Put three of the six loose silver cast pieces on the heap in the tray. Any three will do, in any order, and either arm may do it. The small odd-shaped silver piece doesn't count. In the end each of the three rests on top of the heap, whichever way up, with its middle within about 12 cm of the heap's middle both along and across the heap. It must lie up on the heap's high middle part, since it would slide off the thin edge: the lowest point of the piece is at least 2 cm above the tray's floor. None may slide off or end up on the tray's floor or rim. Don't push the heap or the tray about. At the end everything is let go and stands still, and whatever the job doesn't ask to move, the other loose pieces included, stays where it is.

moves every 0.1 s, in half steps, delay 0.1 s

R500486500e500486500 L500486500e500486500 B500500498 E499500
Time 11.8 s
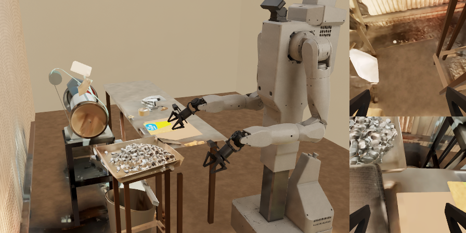C520 R494702762420558484470484594089e642674800 L542706626428562469471514595089e684675679 E500547

R498472499e497472501 L499472504e499472502
R497460501e497460501 L499460504e499460502
R497456501e498456499 L499454502e499456502
R498454499e498454499 L499454502e499454502
R498454499e498454499 L499454502e500454500
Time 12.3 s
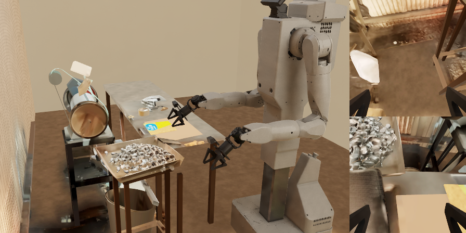C520 R494695762420558484470484594089e642669800 L542700626427562469471514595089e683669679 E500547

R498454499e498454499 L499454502e500454500
R498454499e498454499 L500454500e500454500
R498454499e497454501 L499454502e499454502
R497454501e497454501 L499454502e499454502
R497454501e498454499 L499454502e500454500
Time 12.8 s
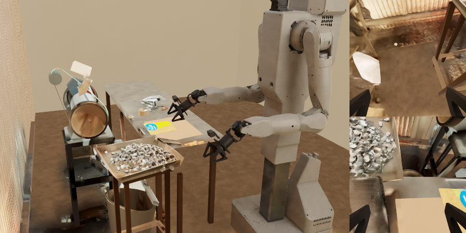C520 R494687762420558484470484594089e642661800 L542692626427562469471514595089e683661679 E500547

R500454500e500454500 L500454500e500454500
R500454500e500454500 L500454500e500454500
R497454501e498454499 L500454500e500454500
R498454499e498452499 L500454500e500454500
R498454499e498452499 L499454502e499454502
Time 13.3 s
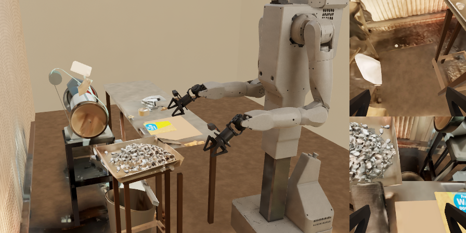C520 R494678762420558484470484594089e642651800 L542683626427562469471514595089e683651679 E500547

R500454500e500454500 L499454502e499454502
R500454500e499454502 L500454500e500454500
R498454499e498454499 L500454500e500454500
R497454501e498454499 L500454500e500454500
R497458501e500458500 L500458500e500458500
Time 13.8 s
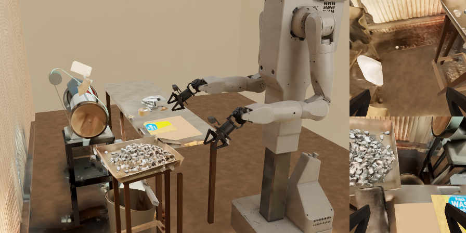C520 R494669762420558484470484594089e642643800 L542674626427562469471514595089e683643679 E500547

R500472500e500472500 L500472500e500472500
R500486500e500484500 L500484500e500484500
R500494500e500492500 L500492500e500492500
Re500496500 L500496500e500496500
Re500496500 Le500496500
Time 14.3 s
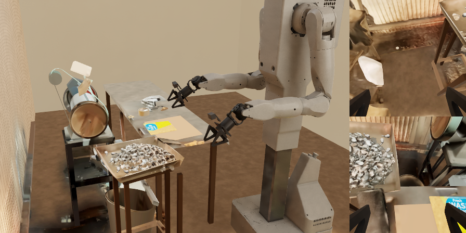C520 R494666762420558484470484594089e642639800 L542671626427562469471514595089e683639679 E500547

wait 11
L500496500
hold
R505500497
R510502495501500496500
R525510489503498490500
R534514486502496486500
R545520477504492480500
R551524479506492477500
R552522477505490472500
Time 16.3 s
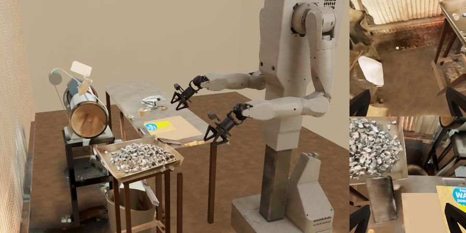C520 R503670758430569483464486592089e644638801 L542671626427562469471514595089e683638679 E500547

R550520481505490470500
R548520482506490477500
R530508491504494482500 L500494500
R511494497503498490500e534480351 L500490500
R521500494506498481500e541488269 L497492501e500494500
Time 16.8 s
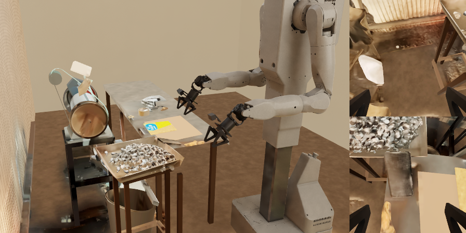C520 R511675754443580480455490589089e644634800 L542671626428562469471514595089e683635679 E500547

R523504488506500483500e540494280 L500504500
R533510469500498481500e533492315 L500510500
R528510478499500483500e523490356 L500508500
R521508488500502487500e516490400
R514504488498502493500e508494442
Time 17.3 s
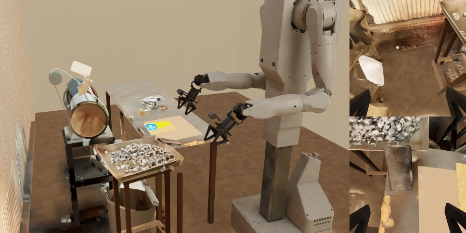C520 R514676755449584483454490588089e649634779 L542670626428562469471514595089e683634679 E500547

R504498487
R499496497
R497496503
R497496503
hold
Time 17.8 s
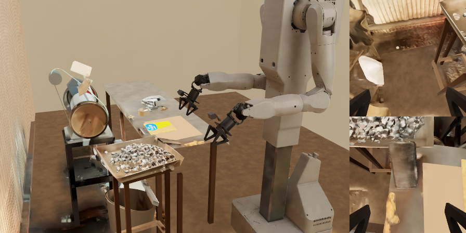C520 R515676753450585482454492588089e650633773 L542670626428562469471514595089e683634679 E500547

B505501500
B509502500
B514504500
B517505500
B519505500
B519506500
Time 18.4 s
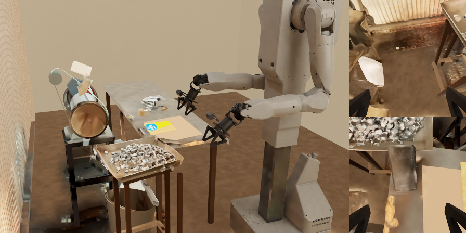C520 R512676751450585482454492588089e647633772 L539670624428562469471514595089e680634678 E500547

B519506500
B519506500
B519506500
B519506500
B519506500
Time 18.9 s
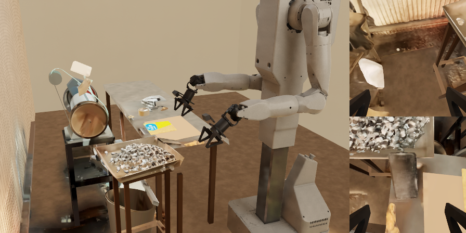C520 R506676748450585482454492588089e641633769 L534670620428562469471514595089e675634674 E500547

B519506500
B519506500
B519505500
B519505500
B519505500
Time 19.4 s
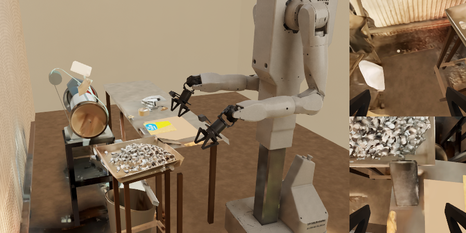C520 R501676745450585482454492588089e636633765 L529670617428562469471514595089e670634671 E500547

B518506500
B518506500
B518506500
B519506500
B519506500
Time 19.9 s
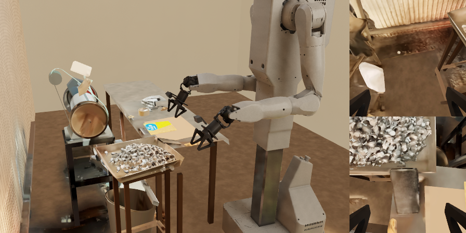C520 R496676741450585482454492588089e631633762 L524670614428562469471514595089e665634668 E500547

B519506500
B519506500
B519506500
B519506500
B519506500
